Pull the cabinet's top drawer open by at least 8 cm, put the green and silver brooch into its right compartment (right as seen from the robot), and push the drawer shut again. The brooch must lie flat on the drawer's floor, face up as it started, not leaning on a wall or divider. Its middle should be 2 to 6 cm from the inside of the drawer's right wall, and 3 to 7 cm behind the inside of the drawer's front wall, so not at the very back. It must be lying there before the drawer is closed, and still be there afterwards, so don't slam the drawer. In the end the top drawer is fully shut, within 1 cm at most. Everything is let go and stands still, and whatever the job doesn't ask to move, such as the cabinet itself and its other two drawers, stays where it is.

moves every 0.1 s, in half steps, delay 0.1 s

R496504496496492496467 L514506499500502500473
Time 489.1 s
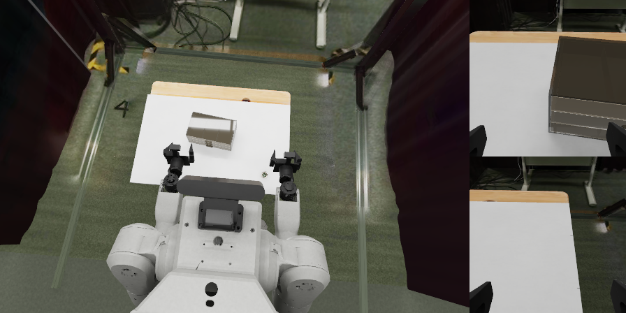C573 R559788346505536593600500494089e546778187 L439790355507536593600500492089e434778196

R499510492493484490467 L526516494500504500473
R497518488489472483479 L560534491500510500484
R499518488487474483500 L542530493498506500500
R499520486484470479500 L556538492498510500500e486498499
R497516488487472483500 L528522494e480498500
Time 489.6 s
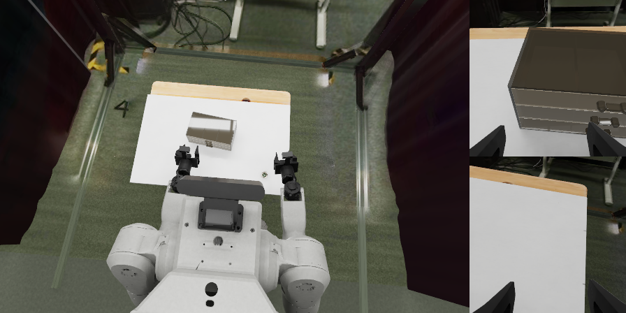C573 R556792344491544589599491515055e560776188 L450794355512535593599500488060e435778195

R490524481482456475500 L557534490498510500500
R490530479477444466500 L571544490498510500500
R486540473471430458500e709444558 L571540490500512500500
R479548467466416452500e731426586 L548530494500508498500e492502507
R481556461460406445500e746408619 L506512502
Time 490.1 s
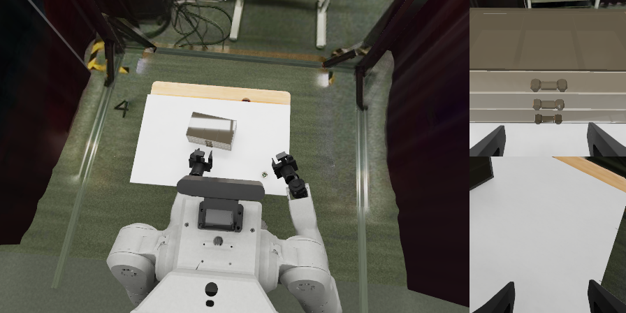C573 R551796341471556578587481546055e584771192 L467803352520536591598500478060e434778196

R483560457455394439500e755392653 L498502502
R486566451451384432500e751380687 L496502500
R492572446448374426500e737374716 L496502498
R500576442443366418500e713374738 L496502498
R513580439441360412500e680382753 L496504498
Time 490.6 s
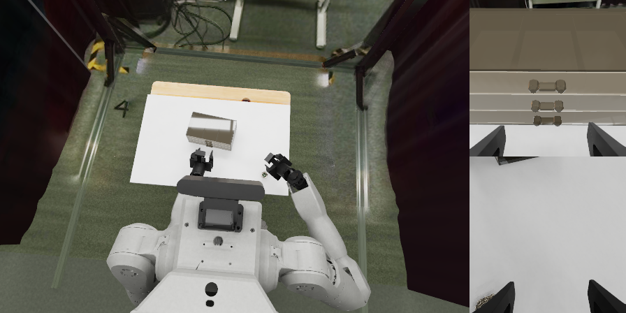C573 R540802336455572553556477580055e606765208 L467803353520536591598500479060e433778196

R528578442445368414500e645394743 L498504498
R542574443447378416500e619404721
R550572442447380416500e593416715
R560566449454392419500e575426695
R567558457456400423500e558436678
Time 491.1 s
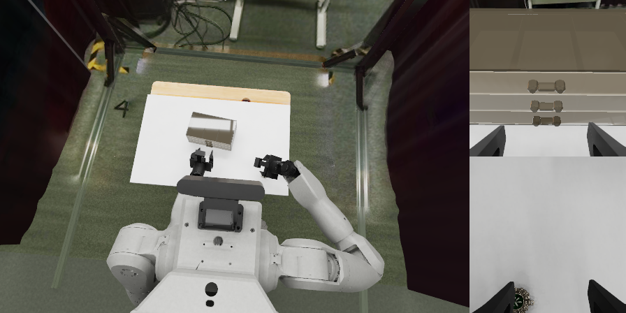C573 R533808331454585524515481597055e617759227 L467803353520536591598500478060e433778196

R569552463460410427500e543444661
R570540472467426436500e534452634 Le490500503
R567528485476442448500e528458608 Le490500503
R562518495483458459500e522466581
R551508506490474471500e516474555
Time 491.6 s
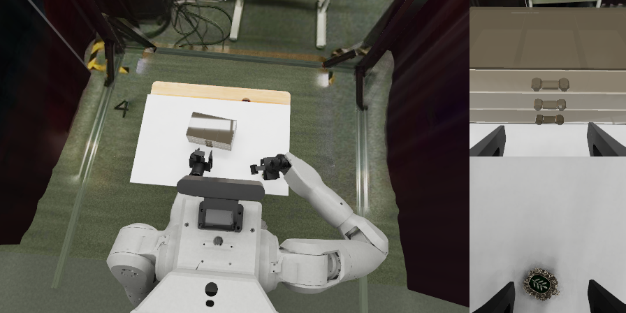C573 R538815325472596497478497598055e622755242 L466803353520536591598500478060e432778196

R533498513497488484500e508484531
R513494515
R504498506
hold
hold
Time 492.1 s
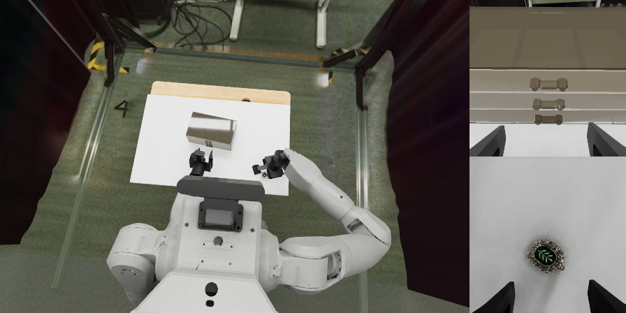C573 R542815327479598494473500596055e623752248 L466803353520536591598500478060e432778197

hold
L500498506500500500491
L503496512500500500491
L503496512500500500494
L505496514
L505498516
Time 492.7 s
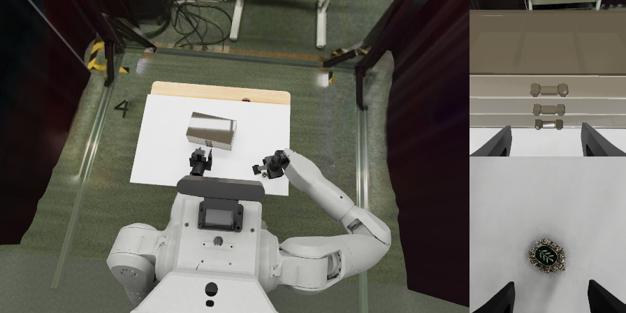C573 R542815327479598494473500596055e623752248 L466802354520535591598500478051e432779198

L503498514
L503494516
L503496516
L505498514
L505498514
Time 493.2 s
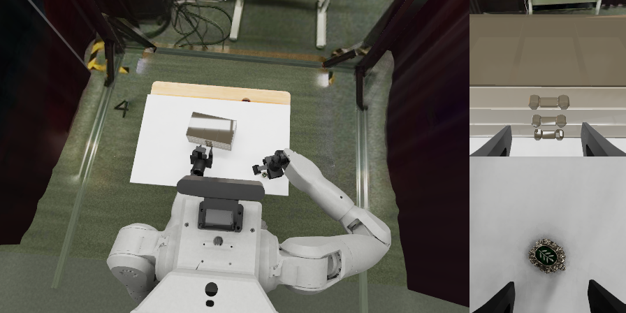C573 R542815327479598494473500596055e623752248 L467802357520535591598500478051e433780201

L505498514
L503498514
L503498514
L505500516
L505500514e493506517
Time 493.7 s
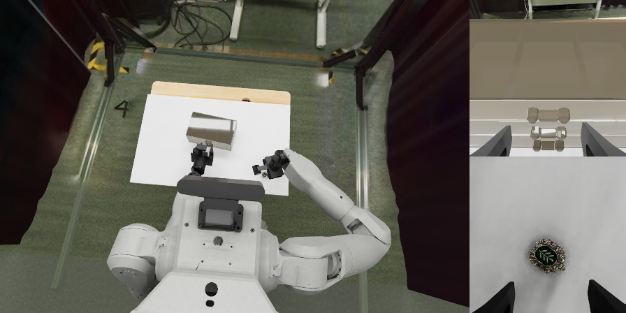C573 R542815327479598494473500596055e623752248 L468802360520535591598500478051e433781204

L505500514e493506517
L503500516
L499504514
L501502512
L501498512
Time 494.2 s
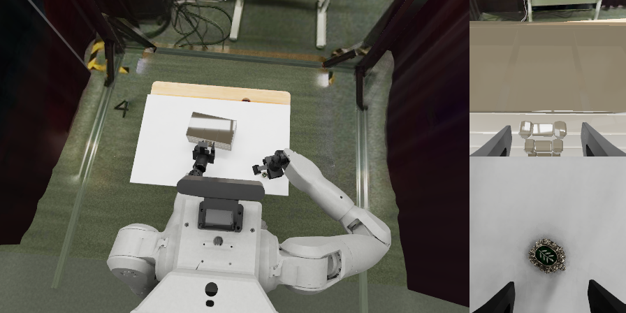C573 R542815327479598494473500596055e623752248 L469803363520535591598500478051e433782207

L501498512
L500500500
L500500500
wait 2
R498504498500484500495
R496506496500468500495
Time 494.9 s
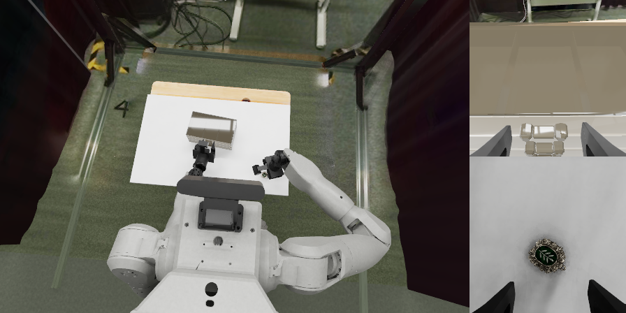C573 R542815326479598493469500595054e623752249 L470803364521535591598500478051e434782208

R496506500500462500500
R496502506502462500500
R496502506502462500500
R492502503502462500500
R492502503500460500500
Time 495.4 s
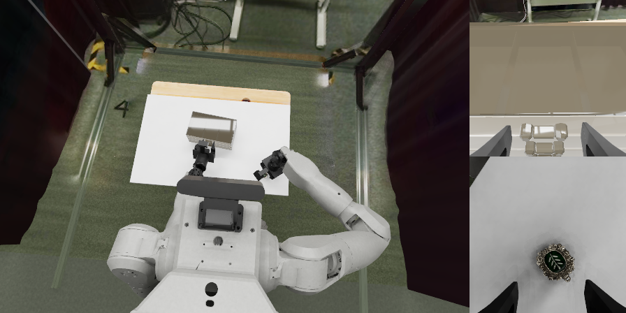C573 R542817326483598488441500581050e623751253 L470803364521535591598500478051e434782208

R492502503500460500500
R494502504502462500500e500488532
R494502504502462500500e502486532
R498500506502462500500
R501498512502462500500
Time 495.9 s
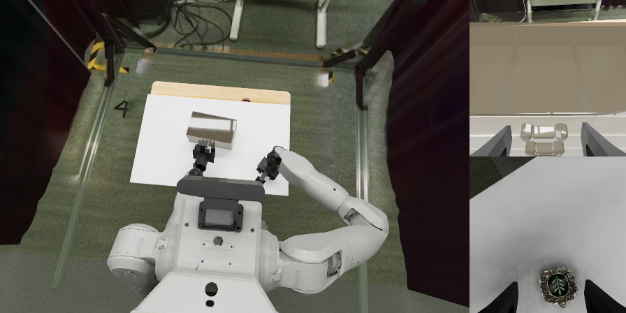C573 R540820324489598481415500552050e622750259 L470803364521535591598500478051e434782208

R499504508502470500500
R492508503500480500500
R492512499500490500500
R494516498e501492514
R496512502e505488514
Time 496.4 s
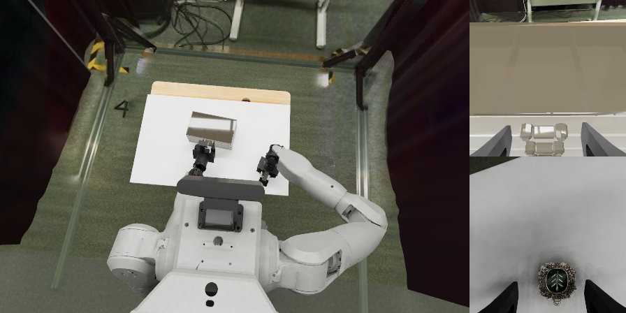C573 R539822324492598480407500537050e621750262 L470803364521535591598500478051e434782208

R500506506
R505506510
R504510502
R500500500
R500500500
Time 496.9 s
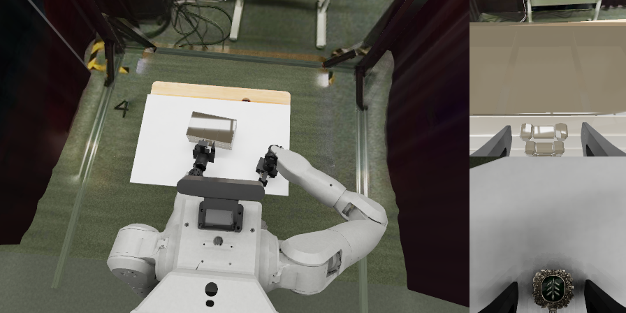C573 R539823325492598481407500537050e621749263 L470803364521535591598500478051e434782208

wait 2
R500500500500500500493
R500498500500500500493
R500498500500500500474
R500498500500500500479
R500500500500500500489
R500500500500500500493
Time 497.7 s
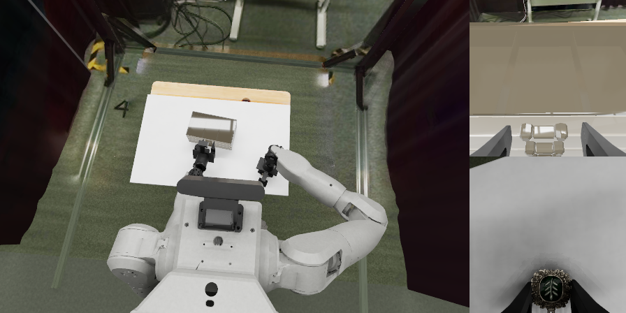C573 R539823325492598481407500537028e621749263 L470803364521535591598500478051e434782208

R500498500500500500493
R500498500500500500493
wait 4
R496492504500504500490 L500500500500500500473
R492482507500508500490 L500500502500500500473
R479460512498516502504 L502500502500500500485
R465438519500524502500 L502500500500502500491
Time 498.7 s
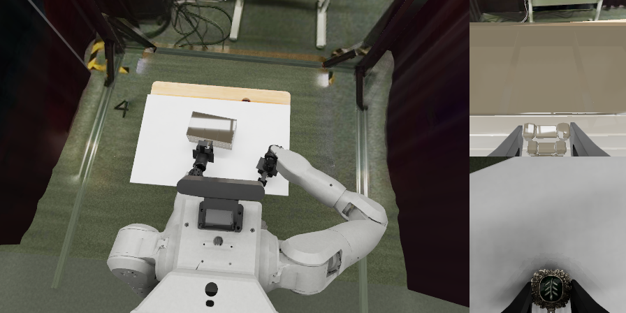C573 R538821325492598480410501543027e621748265 L469802364520535591598500479034e434782208

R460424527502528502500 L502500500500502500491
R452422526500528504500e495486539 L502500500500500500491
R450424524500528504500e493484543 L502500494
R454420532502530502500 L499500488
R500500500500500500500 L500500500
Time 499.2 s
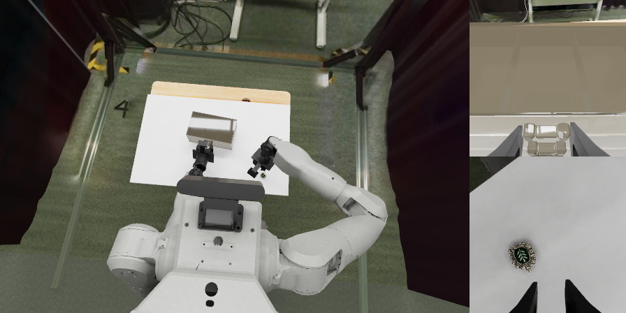C573 R530802332486598484425501567021e621747270 L469802364520535591598500479034e434782208

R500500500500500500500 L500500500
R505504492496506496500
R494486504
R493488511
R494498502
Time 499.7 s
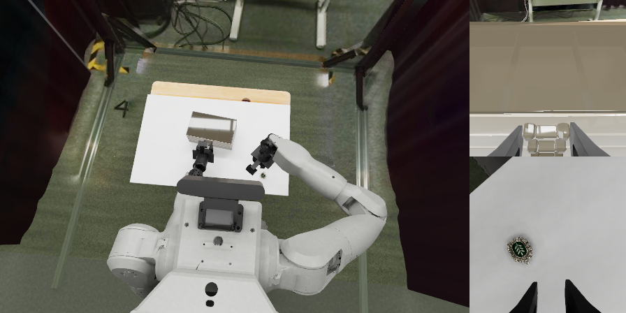C573 R531802332487598484426501567021e620746271 L469802363520535591598500479034e434782207

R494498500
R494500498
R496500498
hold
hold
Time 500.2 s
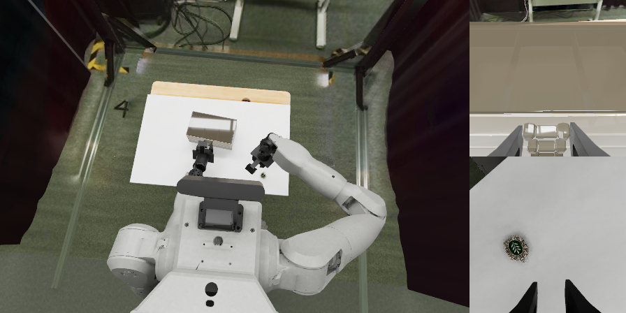C573 R530802332486598484426501567021e620746271 L469802363520535591598500479034e434782207

hold
R506512496500490500532
R513524493502480500532
R529548484502464500520
R542566479504450500500e523478490
R545560480502460498500e524476494
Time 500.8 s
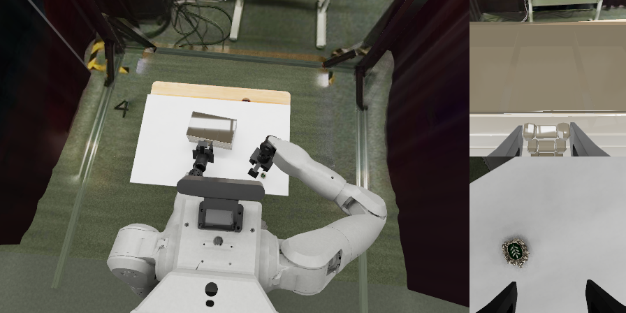C573 R531810328488598482411497545052e621746270 L469802363520535591598500479034e434782207

R539538489502474496500
R523508512504488498500
R513500509
R508500505
R506500504
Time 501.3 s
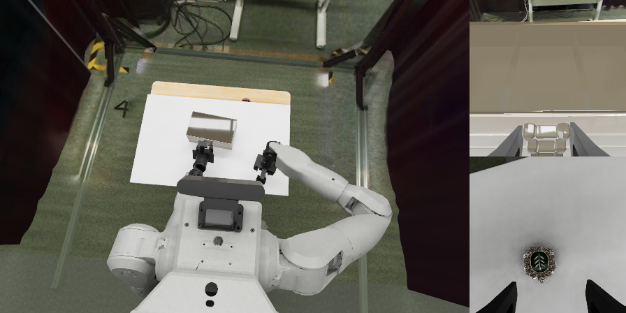C573 R536815327491598481406498534052e623743269 L469802363520535591598500479034e434782207

R506500504
R506502502
R504500502
R504500502
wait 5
R502504498
R504510494
R504510496
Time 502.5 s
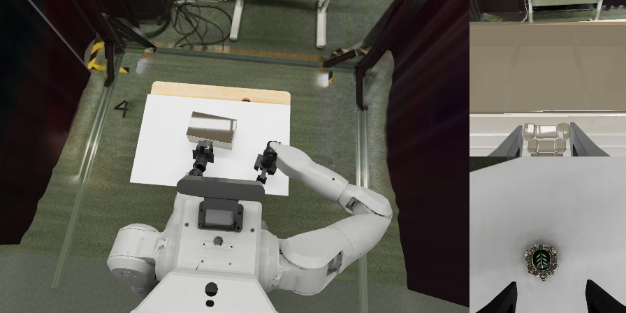C573 R537815327492598482406498535052e624743269 L469802363520535591598500479034e434782207

R504512494
R503516490
R501514490
R501514490498502498500
R501514492e502494506
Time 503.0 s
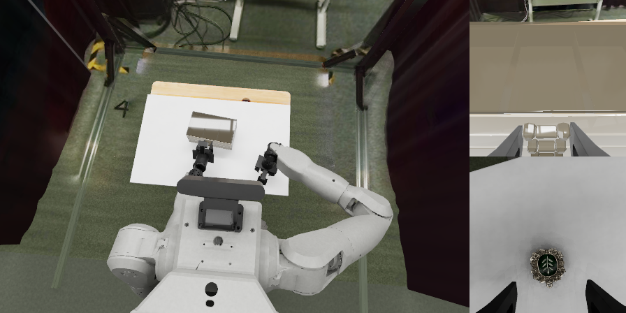C573 R537818326492598481406499535052e624743268 L469802363520535591598500479034e434782207

R502512494e502494506
R502510498
R504508506
R502510500
R500512498
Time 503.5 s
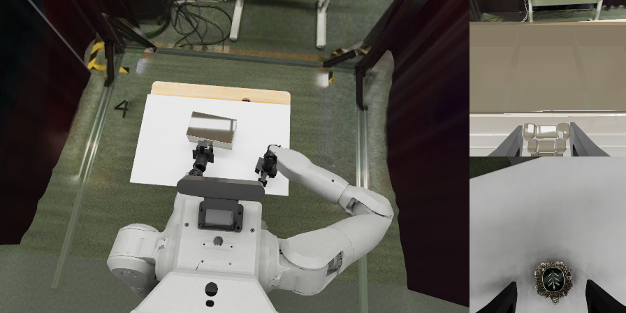C573 R538820325493598481406500535052e624743269 L469802363520535591598500479034e434782207

R498514498
R498512498
R498512498
R496512498
R496514496
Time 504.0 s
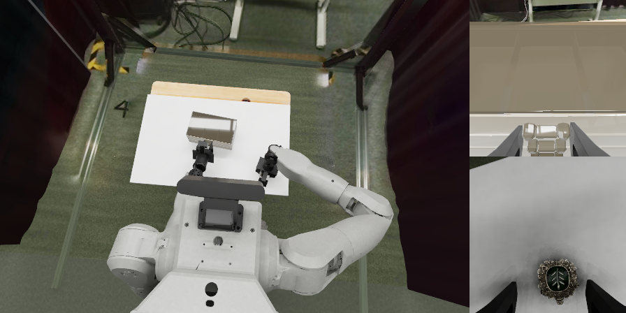C573 R539823326493598481407500536052e624743268 L469802363520535591598500479034e434782207

R492514495
R492514497
R500500500
R500500500500500500500
hold
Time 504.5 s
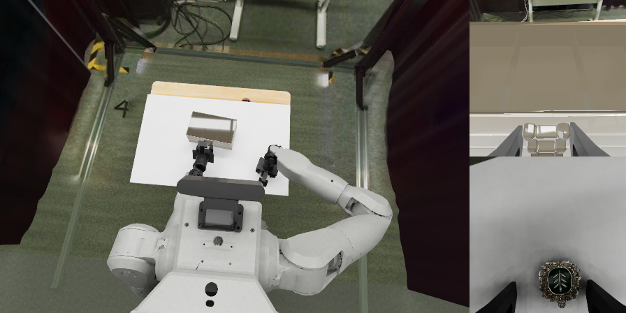C573 R539823325493598481406500535052e624744268 L469802363520535591598500479034e434782207

hold
R494502496500500500494
R490500495500500500494
R487500493500500500491
R485502493500500502495
R488504495500500502478
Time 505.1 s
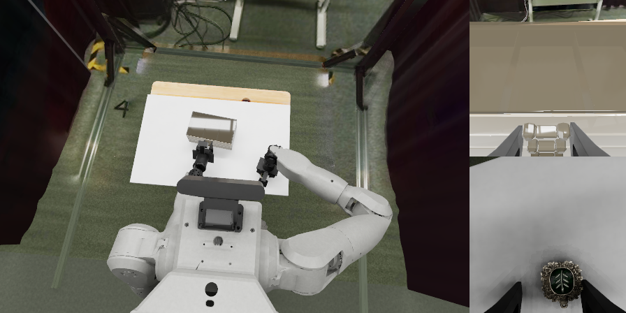C573 R540823325494598481407501536043e624744268 L469802363520535591598500479034e434782207

R488504495500500502481
R490502497500500502490
R490502495500500502494
R490502497500500502494
R490504497500500502494
R490502497500500502504
R490502497
R492502497
R494502496
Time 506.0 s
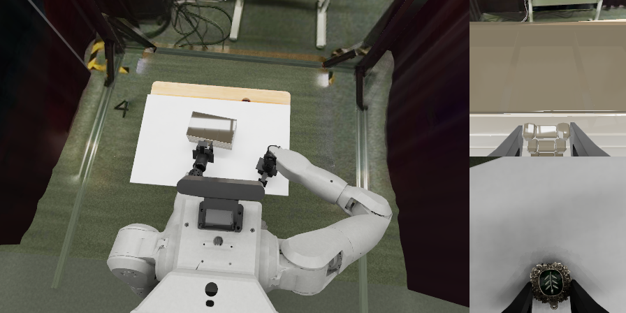C573 R539823325494598482407501536028e623744268 L469802363520535591598500479034e434782207

R494502496
R494502496
R494502496
R496502496
R496500496
R496496498
R496490498
R500486498
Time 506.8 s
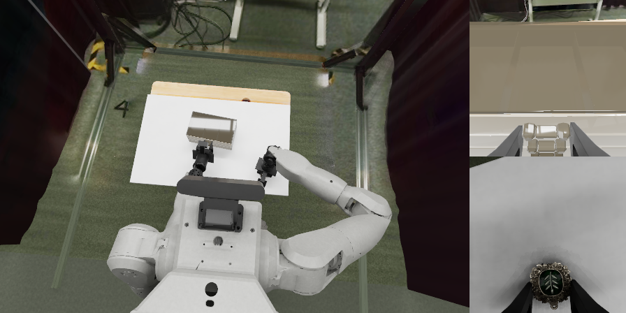C573 R537823325493598482407500536028e623744268 L469802363520535591598500479034e433782207

R500478504498504498500 L500500494
R499472510500508498500 L497500488
R487450519500520498500 L494500476
R476426530500528498500 L491500463
R467412539502532500500 L490500455
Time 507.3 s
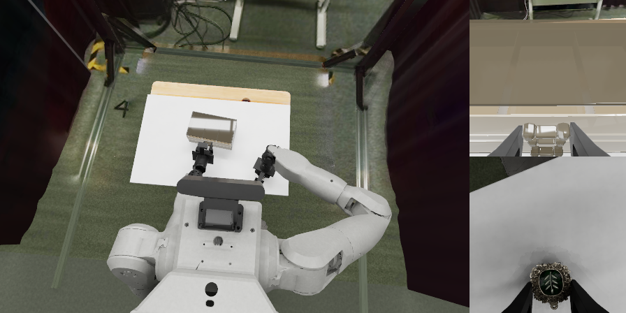C573 R534818324490598480411500545028e623744269 L469802361520536591598500479034e433781205

R465410537502534500500 L490500453
R462416533500538500500 L490500453
R458418533498538500500e489484543 L488500453
R451426538498538502500e482484554 L488500453
R448426548500538500500 L488500453
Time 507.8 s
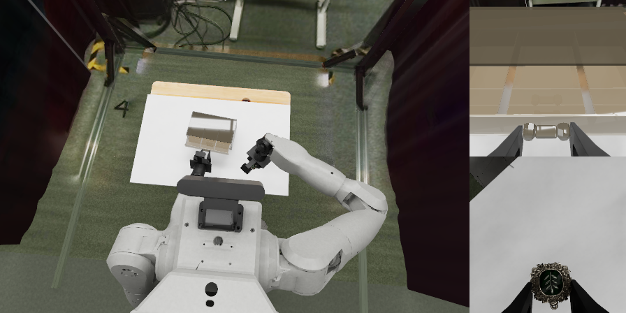C573 R523799332483597484431500572028e619744277 L467802350520535591598500479034e430777195

R438444553500536500500 L488500455
R426464550498532502500 L489500457
R420484548498534502500e443510561 L491500467
R415494543498536500500e440510557 L494500476
R415496537500534500500 L495500490
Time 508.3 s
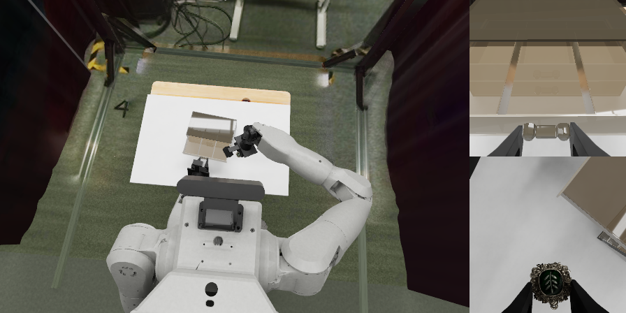C573 R506791343478597490458500591028e608746289 L465802341520535591598500479034e428772186

R410496533500532502500 L498500496
R411506515498530502500
R414512505496530502500
R438510497496522502500
R460506497498514502500
